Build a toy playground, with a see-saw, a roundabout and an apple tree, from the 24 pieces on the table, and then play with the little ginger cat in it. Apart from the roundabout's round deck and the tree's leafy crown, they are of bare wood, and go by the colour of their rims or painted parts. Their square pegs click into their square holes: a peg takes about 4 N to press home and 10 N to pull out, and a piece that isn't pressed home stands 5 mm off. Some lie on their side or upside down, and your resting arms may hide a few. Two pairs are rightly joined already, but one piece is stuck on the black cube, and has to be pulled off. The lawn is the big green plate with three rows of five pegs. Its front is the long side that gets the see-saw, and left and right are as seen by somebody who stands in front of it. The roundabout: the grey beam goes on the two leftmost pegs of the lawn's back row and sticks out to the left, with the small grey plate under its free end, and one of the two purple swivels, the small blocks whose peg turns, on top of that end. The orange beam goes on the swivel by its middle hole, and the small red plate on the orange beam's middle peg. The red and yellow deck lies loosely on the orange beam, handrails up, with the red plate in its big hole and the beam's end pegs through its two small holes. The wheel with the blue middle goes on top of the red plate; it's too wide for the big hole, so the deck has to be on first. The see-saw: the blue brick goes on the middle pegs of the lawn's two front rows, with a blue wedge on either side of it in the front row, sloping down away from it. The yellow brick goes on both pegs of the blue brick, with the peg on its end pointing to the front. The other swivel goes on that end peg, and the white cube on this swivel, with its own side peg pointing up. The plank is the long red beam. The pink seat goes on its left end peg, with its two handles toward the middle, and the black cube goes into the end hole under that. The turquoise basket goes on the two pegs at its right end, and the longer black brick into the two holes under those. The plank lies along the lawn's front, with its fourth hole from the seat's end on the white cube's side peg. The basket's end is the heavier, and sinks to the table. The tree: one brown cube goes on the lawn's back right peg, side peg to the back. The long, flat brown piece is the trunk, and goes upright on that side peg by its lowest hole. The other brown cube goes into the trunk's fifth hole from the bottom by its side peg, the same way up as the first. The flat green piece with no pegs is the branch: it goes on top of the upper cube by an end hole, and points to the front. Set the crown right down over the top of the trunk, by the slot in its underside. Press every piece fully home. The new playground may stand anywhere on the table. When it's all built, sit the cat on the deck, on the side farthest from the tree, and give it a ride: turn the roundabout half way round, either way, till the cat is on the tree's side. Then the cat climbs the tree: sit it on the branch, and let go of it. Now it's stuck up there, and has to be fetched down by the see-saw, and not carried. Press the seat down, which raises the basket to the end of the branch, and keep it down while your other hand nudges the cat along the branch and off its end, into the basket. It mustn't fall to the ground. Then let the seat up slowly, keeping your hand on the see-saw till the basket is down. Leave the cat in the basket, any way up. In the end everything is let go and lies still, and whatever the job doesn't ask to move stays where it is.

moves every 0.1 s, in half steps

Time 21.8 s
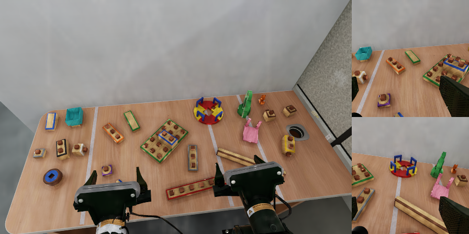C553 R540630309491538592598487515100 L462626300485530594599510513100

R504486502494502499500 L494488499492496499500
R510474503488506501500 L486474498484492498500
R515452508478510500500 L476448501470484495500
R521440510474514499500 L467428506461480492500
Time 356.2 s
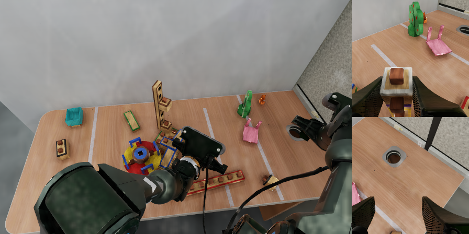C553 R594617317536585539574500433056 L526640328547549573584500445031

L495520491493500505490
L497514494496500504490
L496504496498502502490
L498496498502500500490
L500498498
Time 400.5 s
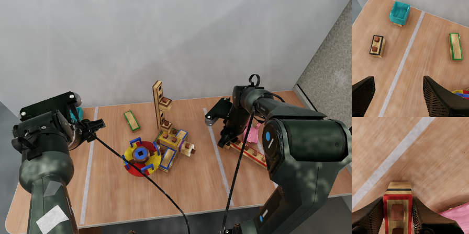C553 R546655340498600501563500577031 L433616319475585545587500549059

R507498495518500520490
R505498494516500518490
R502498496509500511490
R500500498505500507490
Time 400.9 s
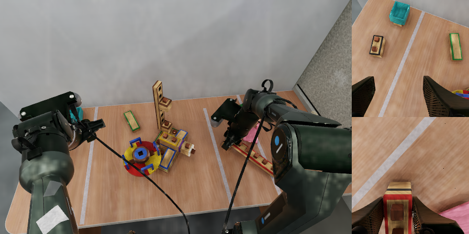C553 R547655339490599507563501578031 L433616319475585545587500549059

hold
hold
hold
hold
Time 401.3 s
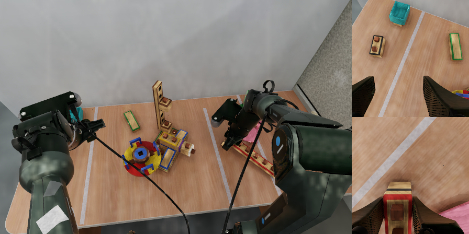C553 R547655339489599508563500578031 L433616319475585545587500549059

hold
hold
hold
hold
R500500498500502500519 L491506505496502500500
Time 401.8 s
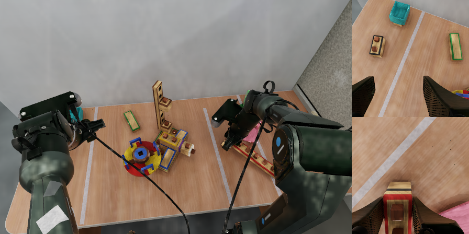C553 R547655339489599509563500578032 L433616319475585545587500549059

R500500498500502500519 L481514510492502499500
R502486498500500500516 L464528520486504496500
R504468502 L451542525480506496500
R516442502502510498500 L432562529477510491495
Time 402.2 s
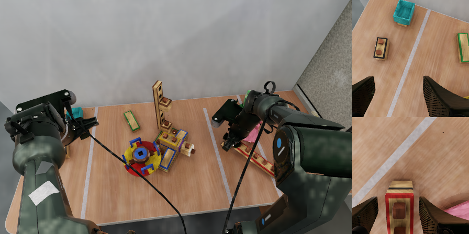C553 R547653339489599509564500577049 L426620322475588540588503548059

R526424503504520496500 L420578532475512489495
R546418499510546497500 L415590527475512487500
R563422497517564496500 L415596523475512485500
R573424494521576496506 L424592514481510486500
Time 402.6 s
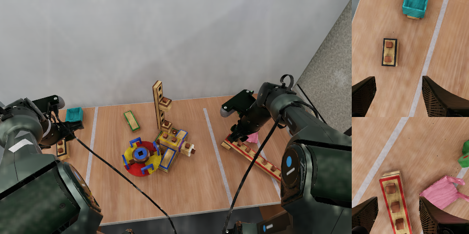C553 R553642338492598518581496559050 L412634326483594528591504542056

R574428490523580496506 L435588509485510486500
R570432482524580499506 L455578505489508489500
R571434480526580501500 L467570506493506491500
R569434477528578501500 L481554510497504494500
